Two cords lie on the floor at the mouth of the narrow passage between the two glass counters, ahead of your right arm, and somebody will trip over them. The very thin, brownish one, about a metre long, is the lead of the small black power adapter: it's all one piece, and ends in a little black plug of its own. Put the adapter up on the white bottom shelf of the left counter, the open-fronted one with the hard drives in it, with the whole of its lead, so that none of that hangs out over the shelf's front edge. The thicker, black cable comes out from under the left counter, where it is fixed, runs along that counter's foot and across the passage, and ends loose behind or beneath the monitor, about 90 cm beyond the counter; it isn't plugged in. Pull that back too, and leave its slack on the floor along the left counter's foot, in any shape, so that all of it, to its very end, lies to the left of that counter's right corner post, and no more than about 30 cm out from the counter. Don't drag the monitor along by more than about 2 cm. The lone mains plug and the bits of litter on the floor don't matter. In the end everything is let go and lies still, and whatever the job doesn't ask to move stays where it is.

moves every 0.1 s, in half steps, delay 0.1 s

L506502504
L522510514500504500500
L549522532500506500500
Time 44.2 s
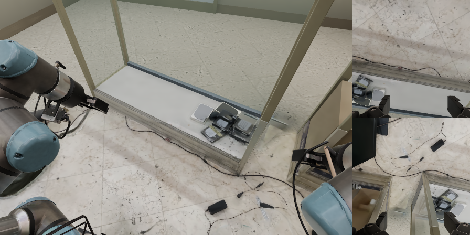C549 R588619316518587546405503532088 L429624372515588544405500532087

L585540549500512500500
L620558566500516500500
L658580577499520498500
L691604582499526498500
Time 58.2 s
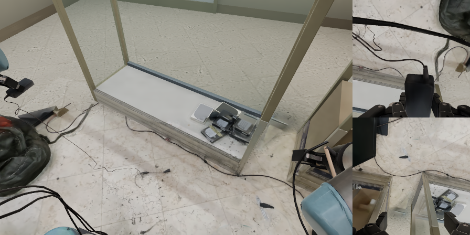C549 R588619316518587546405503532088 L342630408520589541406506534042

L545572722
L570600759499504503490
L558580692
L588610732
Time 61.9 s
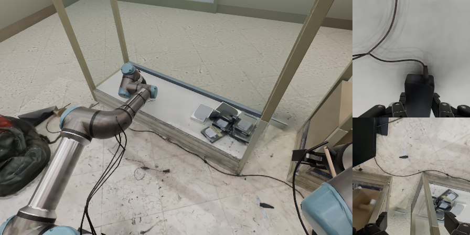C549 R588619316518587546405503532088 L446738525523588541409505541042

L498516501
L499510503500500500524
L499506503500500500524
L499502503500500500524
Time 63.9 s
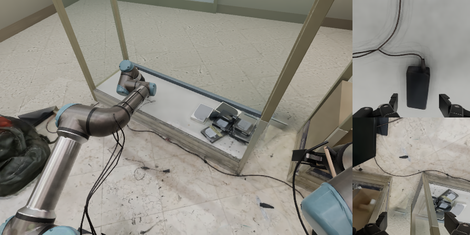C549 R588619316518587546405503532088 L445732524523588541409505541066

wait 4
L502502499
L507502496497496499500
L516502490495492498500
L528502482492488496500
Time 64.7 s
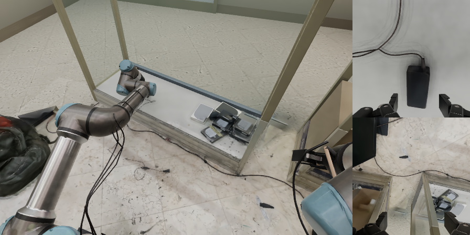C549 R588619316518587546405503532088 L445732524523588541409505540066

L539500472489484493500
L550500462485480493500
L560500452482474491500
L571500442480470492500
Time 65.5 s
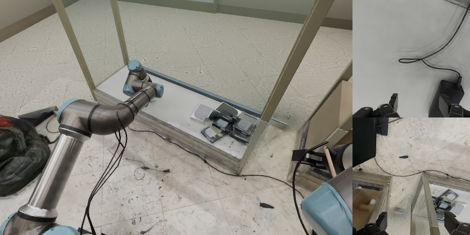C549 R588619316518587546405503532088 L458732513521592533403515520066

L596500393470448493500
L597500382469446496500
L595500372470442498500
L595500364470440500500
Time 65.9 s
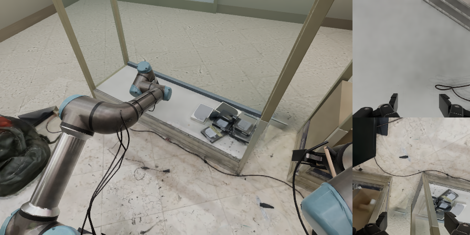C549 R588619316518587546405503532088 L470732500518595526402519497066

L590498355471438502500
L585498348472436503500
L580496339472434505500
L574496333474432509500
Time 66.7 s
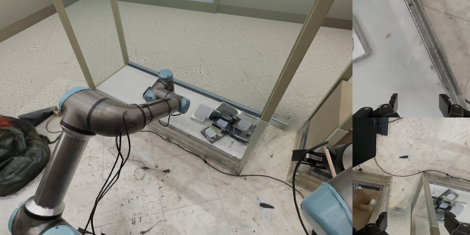C549 R588619316518587546405503532088 L489731463504599509419509442066

L528494323488430519500
L520494324490432520500
L510494325493432522500
L503492330495434523500
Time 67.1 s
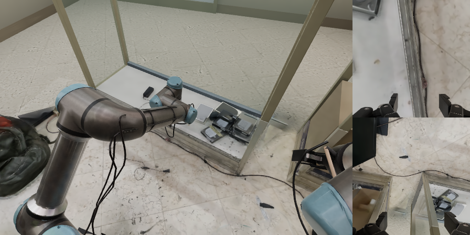C549 R588619316518587546405503532088 L493731442495600503439499421066

L494492335497436522500
L488492341500440523500
L481492348501442523500
L476494356506444523500
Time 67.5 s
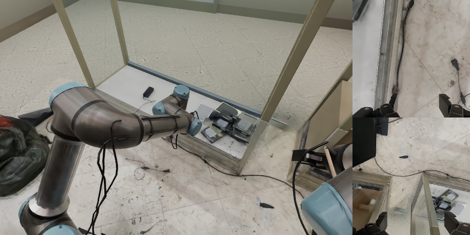C549 R588619316518587546405503532088 L493730422485599499462493408066

L470494364508448523500
L468494376508452523500
L465494385509456520500
L466494395508460518500
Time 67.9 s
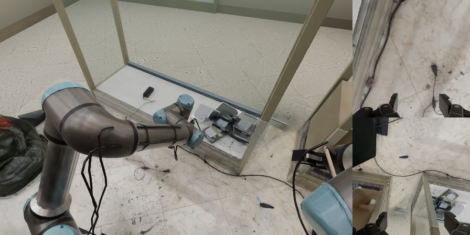C549 R588619316518587546405503532088 L490729405476597497484493401066

L466494408510464516500
L468496418510468516500
L471496429509472514500
L474496443508478512500
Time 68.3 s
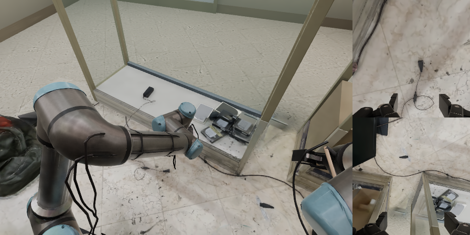C549 R588619316518587546405503532088 L486728394470595496501496400066

L480498454507482508500
L485498469504488507500
L491498480503492503500
L494500489
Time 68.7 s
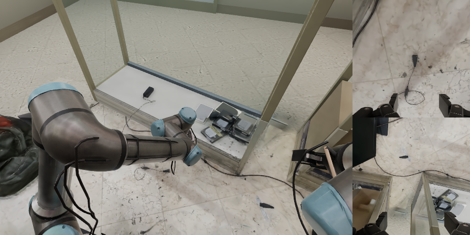C549 R588619316518587546405503532088 L483728388467594497509499400066

L496500495
hold
hold
hold
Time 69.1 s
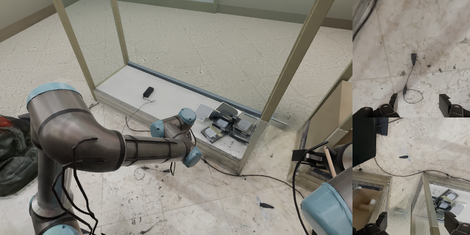C549 R588619316518587546405503532088 L483728387466594497510500401066

hold
L505522502
L511578507500498500500
L514652510500494500500
L511718509499492503500
L504744505498492501500
L496718499498492501500
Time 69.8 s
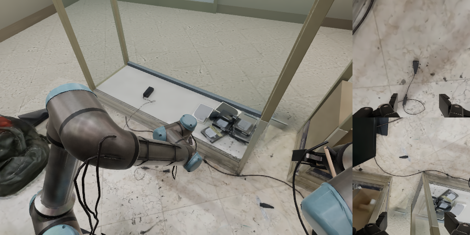C549 R588619316518587546405503532088 L485743388466594496512501401066

L493658498
L493600498
L495554498
L497528499
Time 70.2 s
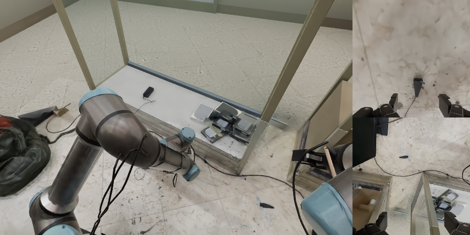C549 R588619316518587546405503532088 L484763388466594495514500401066

L497514499
L497508499
L500506500
L500502500
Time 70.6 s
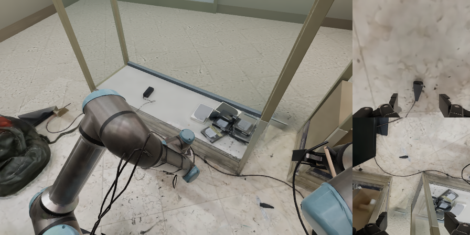C549 R588619316518587546405503532088 L484766388466594495515500401066

hold
hold
hold
L500506500501502502473
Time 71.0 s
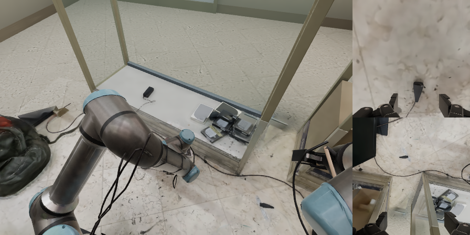C549 R588619316518587546405503532088 L484766388466594495515500401066

L502514499500502500473
L504520501500504500473
L506526500
L506528500500506500488
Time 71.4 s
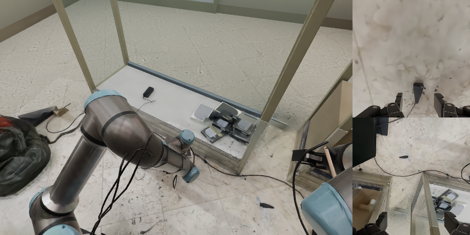C549 R588619316518587546405503532088 L484768388466594495514500401045

L506530500500506500500
L506522500
L504516501
L504508501500502500460
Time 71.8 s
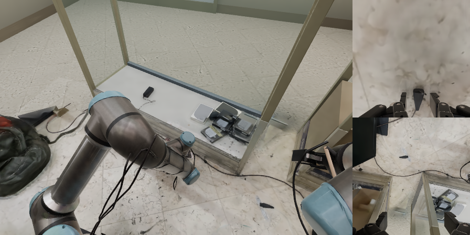C549 R588619316518587546405503532088 L485771388466594495513500401040

L502504499500502500460
L502502499502502499460
hold
L500500500500500500475
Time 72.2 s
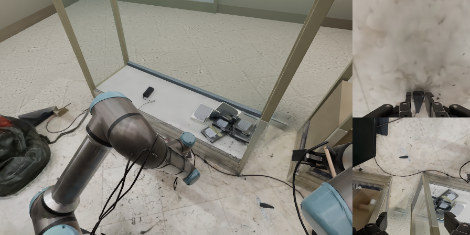C549 R588619316518587546405503532088 L485771388466594496512500401021

L499500498500500500483
L497492497500500500483
L496482493500500500483
L492474490
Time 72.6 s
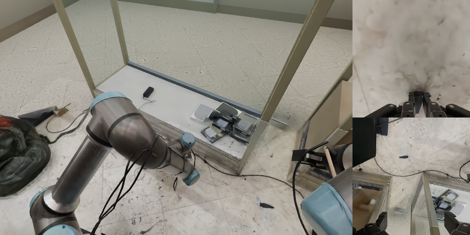C549 R588619316518587546405503532088 L485772388466594496511500401017

L494466489
L494462489
L494460487
L494460487
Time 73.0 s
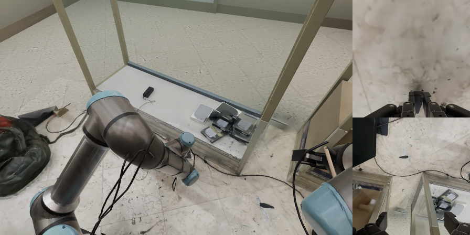C549 R588619316518587546405503532088 L484768387466594496511500401017

L494460487
L495470491
L496478495
L499486498
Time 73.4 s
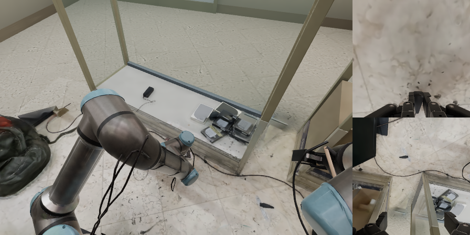C549 R588619316518587546405503532088 L483764385466594496511500401017

L500490500
L502494499
L502496499
hold
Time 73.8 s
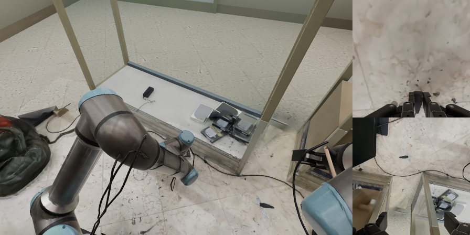C549 R588619316518587546405503532088 L483763385466594496511500401017

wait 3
L502498506
L509490520502506499490
L523478541506514498490
L537462570510524499490
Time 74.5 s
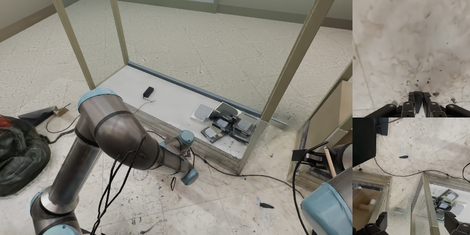C549 R588619316518587546405503532088 L483762385466594497511500401017

L551442599514536497490
L565420626516544499490
L577396651521554499490
L585370672524560502490
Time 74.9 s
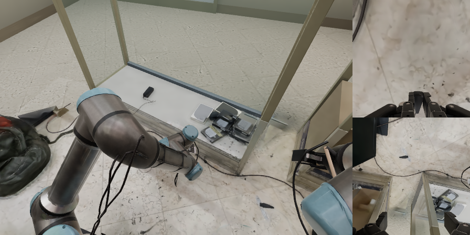C549 R588619316518587546405503532088 L489756396467594506498505400017

L590342687529566505490
L570370647523552505490
L571350656526554508490
L569324662528556514490
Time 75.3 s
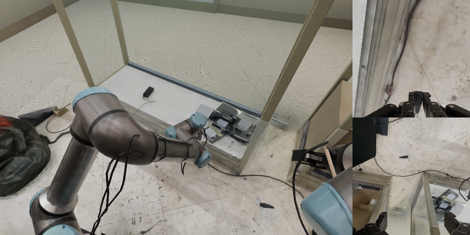C549 R588619316518587546405503532088 L499740416470593523473515405017

L571286681534562518490
L554322644527550516490
L549296648531552521490
L543270648533552527490
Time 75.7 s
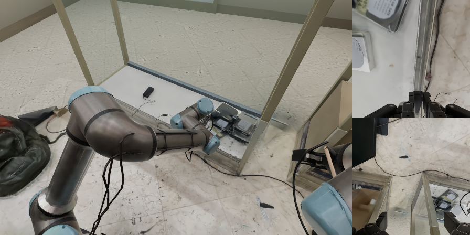C549 R588619316518587546405503532088 L508719435473587541450524416017

L530312617527540523490
L525280622529542528490
L517254623531542534490
L510300596524532528490
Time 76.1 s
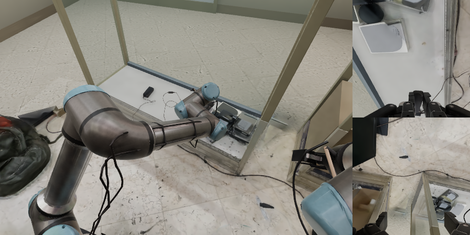C549 R588619316518587546405503532088 L512694451474578556433527431017

L502270599528532533490
L492250594530530538490
L491298573523524530490
L482274570525522536490
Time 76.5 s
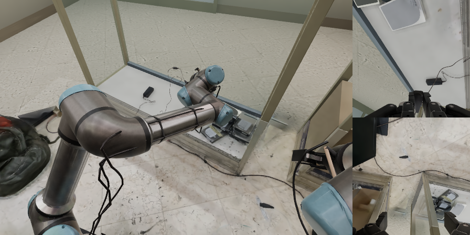C549 R588619316518587546405503532088 L513667463473567569420524445017

L471262563524520538490
L461244558525520542490
L466296541520514533490
L461298535520512533490
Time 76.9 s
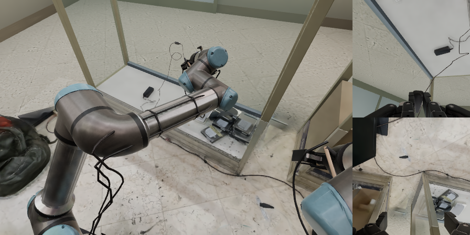C549 R588619316518587546405503532088 L511639471470556578413516454017

L456308526517508532490
L454312520517508532490
L452324514515506531490
L457352511513504525490
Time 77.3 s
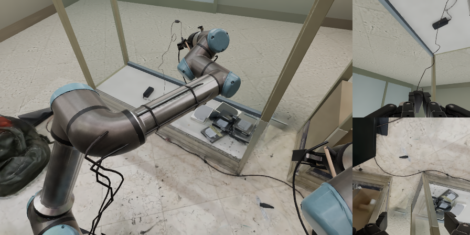C549 R588619316518587546405503532088 L506616475467545583409508459017

L466390505509502520490
L476428504506500513490
L485458501503500508490
L490478501
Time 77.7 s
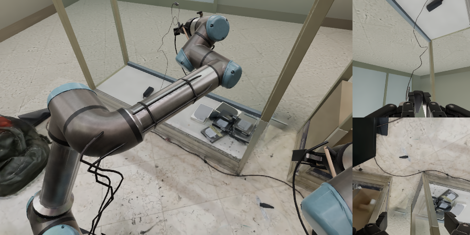C549 R588619316518587546405503532088 L502602475464538585408501461017

L494488500
L496494501
L496496501
L496496501
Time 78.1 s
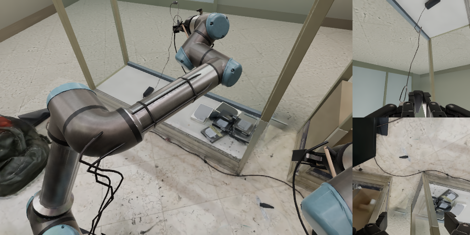C549 R588619316518587546405503532088 L502600475464538585408500461017

hold
hold
hold
hold
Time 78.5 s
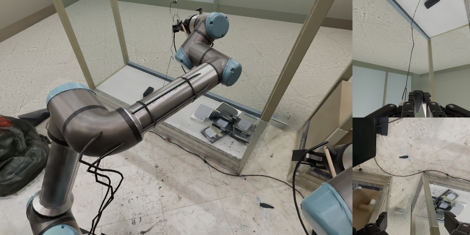C549 R588619316518587546405503532088 L501599476464538585408500461017

hold
hold
L505532509497500499490
L514618533485500494490
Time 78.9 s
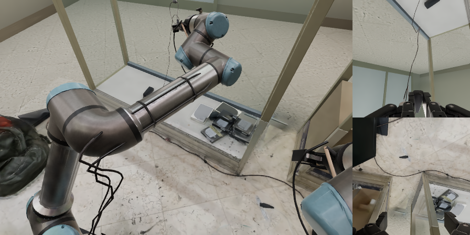C549 R588619316518587546405503532088 L501599476464538585408500461017

L518746564471502489490
L519736561471502491490
L511848575458500483490
L504778556466500486490
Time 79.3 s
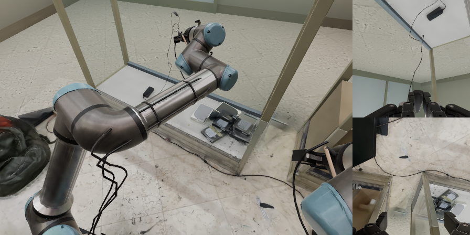C549 R588619316518587546405503532088 L503619481466546582408500461017

L501712540473498490490
L488804538463496485490
L488744527470496487490
L467866522455492480490
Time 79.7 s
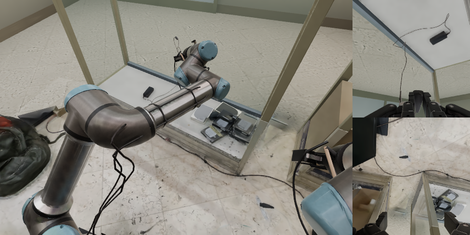C549 R588619316518587546405503532088 L503651487468558575408500461017

L470796512463494483490
L475726507470494487490
L457792492462492481490
L464728489470492487490
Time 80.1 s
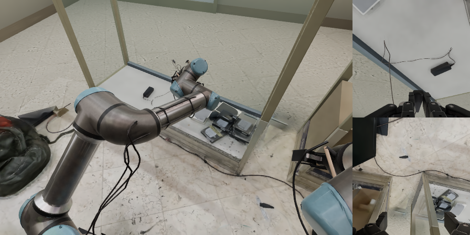C549 R588619316518587546405503532088 L500685490471571564409500459017

L446804472459488480490
L457738474468490486490
L449758463464488483490
L453720461469490485490
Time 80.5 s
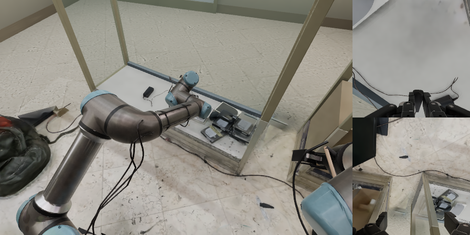C549 R588619316518587546405503532088 L495716488474581552411501455017

L464664468477492489490
L475610477485494493490
L487564486490496497490
L492536490
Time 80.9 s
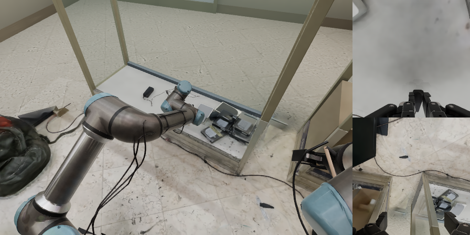C549 R588619316518587546405503532088 L490736484477588543412501452017

L496522493
L496514495
L497510497
L499508498
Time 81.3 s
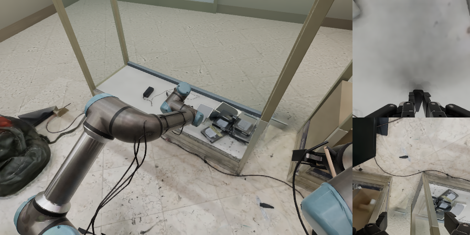C549 R588619316518587546405503532088 L490739483477588541413500451017

L499504498
hold
hold
hold
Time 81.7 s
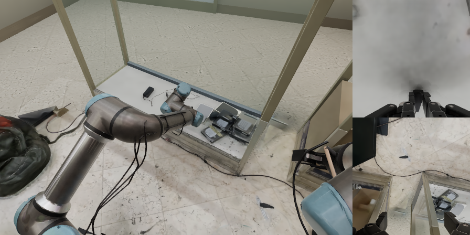C549 R588619316518587546405503532088 L489740483477588540413500451017

hold
L501496502
L501496502
L501496502
L501496502
L503496501
L503496501502500499523
L503496501502500499523
L503496501502500499523
L500498500500500500523
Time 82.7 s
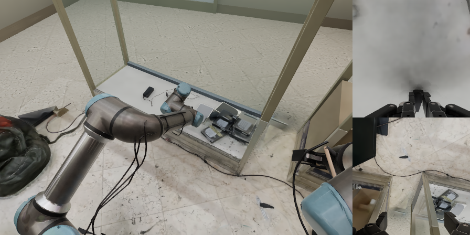C549 R588619316518587546405503532088 L489740483477588541413500451020

L499490498500500500517
L499482498
L499474498
L499468498
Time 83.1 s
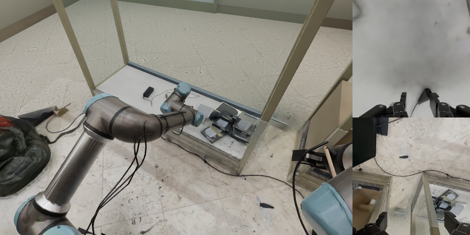C549 R588619316518587546405503532088 L490739483477588541413500451040

L497474499
L497482499
L497490499
hold
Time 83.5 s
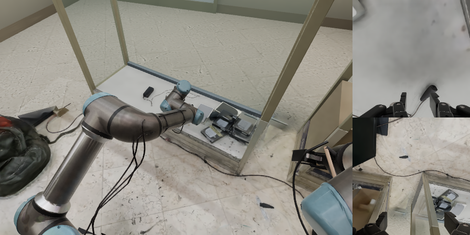C549 R588619316518587546405503532088 L490735483477588541413500451040

hold
hold
hold
hold
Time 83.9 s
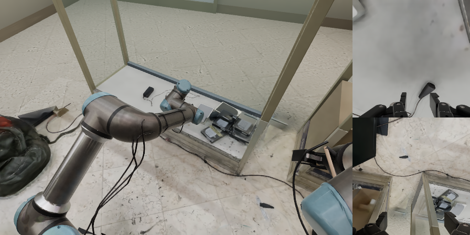C549 R588619316518587546405503532088 L489735483477588541413500451040

hold
hold
hold
hold
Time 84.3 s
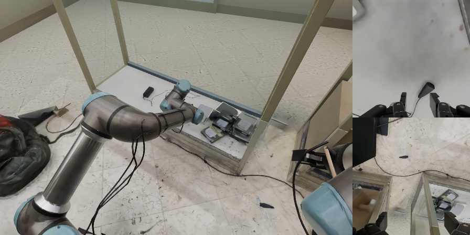C549 R588619316518587546405503532088 L489735483477588541413500451040

hold
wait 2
L494500502
L476492504496502499500
L446478508494506500500
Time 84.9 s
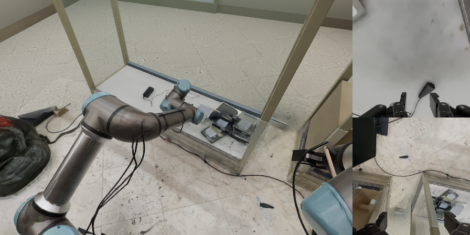C549 R588619316518587546405503532088 L489735483477588541413500451040

L409458512489508499500
L367434514489512498500
L329412514486516496500
L291396508483520493500
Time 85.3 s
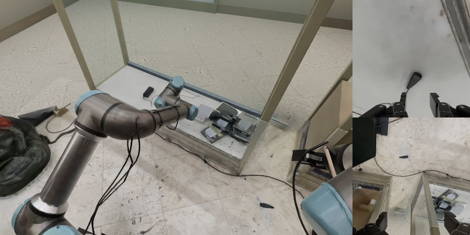C549 R588619316518587546405503532088 L479731485478590538411498454040

L260382498482524491500
L308404494487520494500
L289394482487522492500
L268384466489526491500
